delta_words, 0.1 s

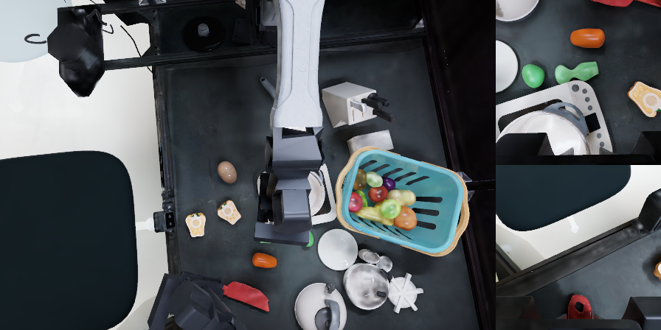R -107 680 -213, -51 85 14, 31 3 95, 32. L 65 618 10, -3 92 -40, -100 1 10, 31. Camera 704, 0 99 12, 100 0 0

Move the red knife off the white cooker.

R left 1 down 5 away 6 tipaway 1 open 11 L left 1 up 27 ccw 1 tipleft 1 close 1
